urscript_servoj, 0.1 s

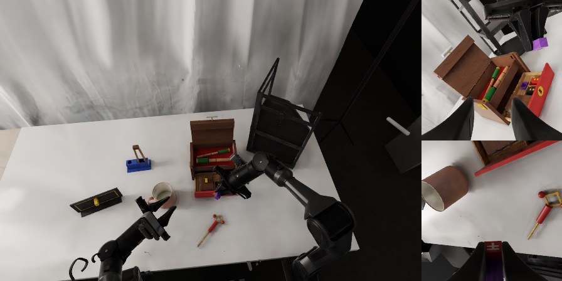R joints 28 91 -66 43 60 31, 258 -30 180, -4 63 -78, -45 -71 -55, 15. L joints 10 44 -9 79 -60 -20, 202 145 232, 68 -72 -16, -64 -46 -62, 36. Camera -121 25 1057, 56 -4 -82, -9 -100 -1
servoj([0.4941, 1.5916, -1.1538, 0.7520, 1.0414, 0.5485]) # right
rq_move(216) # right
servoj([0.1813, 0.7755, -0.1496, 1.3717, -1.0494, -0.3501]) # left
rq_move(162) # left

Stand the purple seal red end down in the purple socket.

servoj([0.5473, 1.6440, -1.2123, 0.8717, 1.0143, 0.5724]) # right
rq_move(255) # right
rq_move(163) # left
